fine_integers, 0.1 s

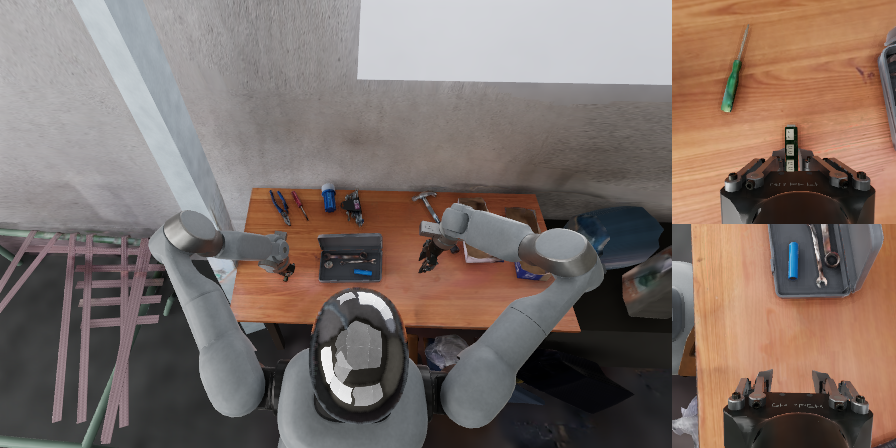R 491 -244 122, 2 21 -98, 99 -10 0, 48. L 493 238 14, 20 -3 -98, -14 -99 0, 16. Camera -151 22 1343, 55 2 -83, 4 -100 -1
49121,-24439,12153,-22185,-20022,-2326,4756,49269,23820,1418,30999,-2238,3219,1604

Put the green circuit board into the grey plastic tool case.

49132,-24426,12154,-22190,-20017,-2326,4840,49345,23831,2176,31029,-2226,3277,0
